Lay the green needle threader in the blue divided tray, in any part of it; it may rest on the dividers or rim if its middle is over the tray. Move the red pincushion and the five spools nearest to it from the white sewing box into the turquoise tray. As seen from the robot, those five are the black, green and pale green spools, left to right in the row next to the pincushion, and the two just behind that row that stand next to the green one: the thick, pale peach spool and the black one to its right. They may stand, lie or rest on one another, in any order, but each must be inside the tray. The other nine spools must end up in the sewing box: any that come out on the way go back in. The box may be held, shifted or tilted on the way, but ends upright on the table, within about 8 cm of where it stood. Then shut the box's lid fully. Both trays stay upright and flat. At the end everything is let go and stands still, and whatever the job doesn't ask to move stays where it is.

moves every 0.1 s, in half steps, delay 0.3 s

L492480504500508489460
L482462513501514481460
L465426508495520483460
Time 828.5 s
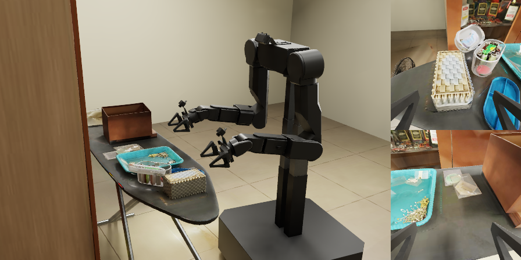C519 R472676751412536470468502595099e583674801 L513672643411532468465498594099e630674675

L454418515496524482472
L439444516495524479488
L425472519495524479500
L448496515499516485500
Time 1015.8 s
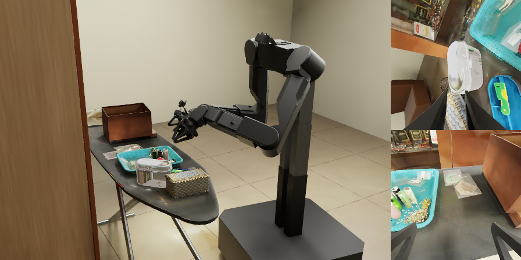C519 R472676751412536470468502595099e583674801 L481660667427555460522575562023e575644635

L500484500
L500486500
L498486499
L500486500
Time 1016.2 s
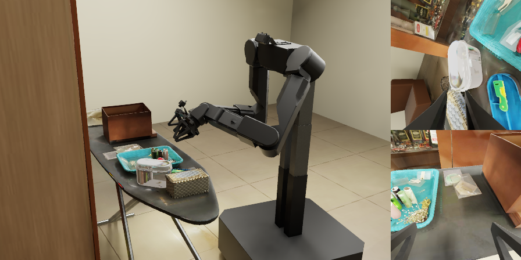C519 R472676751412536470468502595099e583674801 L482659668428556459522575562023e575644635

L499488497
L499490497
L500494496
L500494496
L500496496
L499496497
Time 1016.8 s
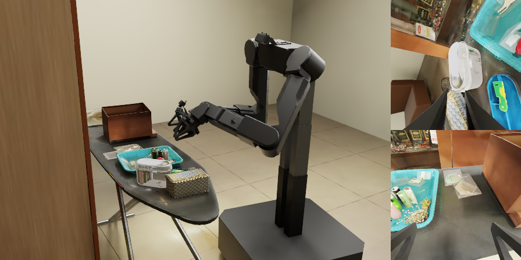C519 R472676751412536470468502595099e583674801 L482658669427555460522575562023e575644635

L498496499
hold
hold
hold
hold
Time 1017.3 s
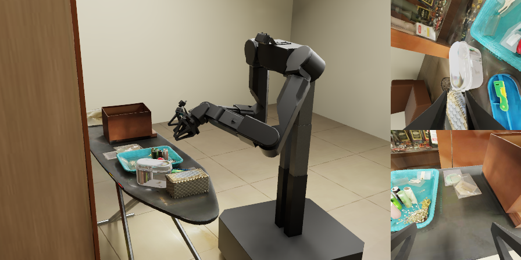C519 R472676751412536470468502595099e583674801 L482658668427555460522575562023e575644635

hold
hold
hold
hold
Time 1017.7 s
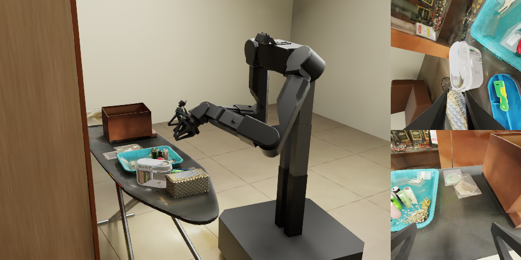C519 R472676751412536470468502595099e583674801 L482658668427555460522575562023e575644635

hold
hold
hold
hold
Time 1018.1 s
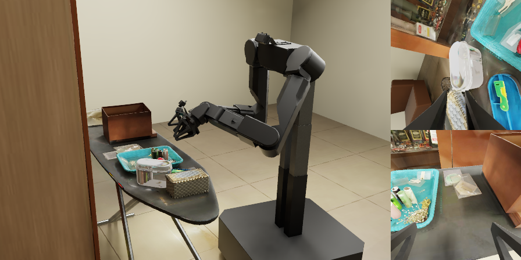C519 R472676751412536470468502595099e583674801 L482658668427555460522575562023e575644635

done
